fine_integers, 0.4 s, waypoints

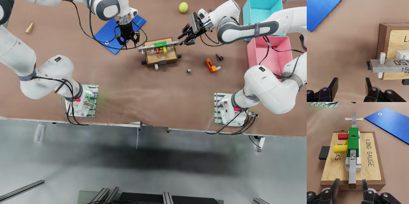R 380 -138 139, -15 69 -71, 97 23 1, 41. L 296 178 166, -28 -9 -96, 24 -97 2, 50. Camera -246 9 1035, 22 1 -98, 6 -100 0
37998,-13781,13858,-15192,-19272,-6450,4081,29638,17818,16633,30318,3698,-4519,4997

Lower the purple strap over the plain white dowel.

37997,-13783,13862,-15197,-19276,-6444,4010,30463,35531,13972,30333,4878,-4180,5020
